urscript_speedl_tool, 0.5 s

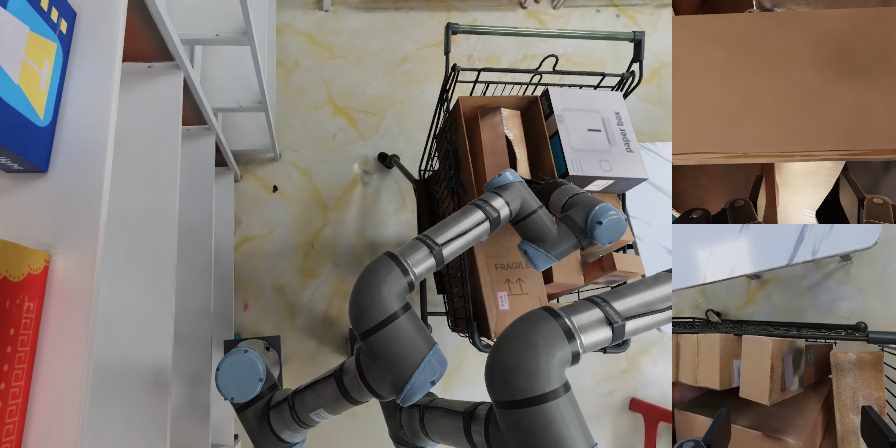R 821 864 88, 2 95 30, -6 31 -95, 88. L 563 972 400, -3 77 63, -100 0 -5, 54. Camera 1863, 5 96 26, 100 -5 0

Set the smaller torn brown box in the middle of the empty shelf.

speedl(in_tool([0.000, 0.000, 0.000, 0.00, 0.00, 0.00]), a=5) # right
rq_move(0) # right
speedl(in_tool([-0.001, 0.000, 0.017, 0.00, 0.00, 0.00]), a=5) # left
rq_move(98) # left
